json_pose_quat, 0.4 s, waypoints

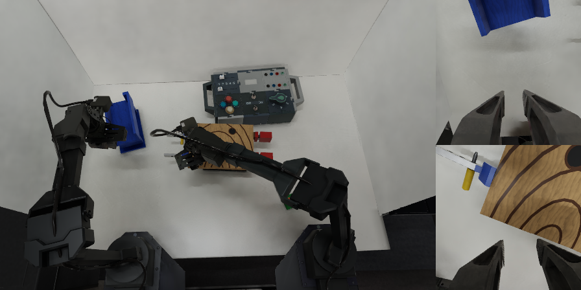R 280 75 161, 1 -1 -100, 36 -93 1, 35. L 329 363 216, 0 0 -100, -8 -100 0, 18. Camera -20 32 1017, 39 -1 -92, -4 -100 -1
{"right": {"position": [0.280, 0.075, 0.161], "rotation": [0.005, 0.983, 0.181, 0.006], "gripper": 0.035}, "left": {"position": [0.329, 0.363, 0.216], "rotation": [0.000, 0.999, -0.039, 0.000], "gripper": 0.018}}

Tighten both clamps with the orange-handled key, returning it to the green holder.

{"right": {"position": [0.245, -0.029, 0.165], "rotation": [0.004, 0.910, 0.414, 0.005], "gripper": 0.036}, "left": {"rotation": [0.000, 0.999, -0.039, 0.001]}}
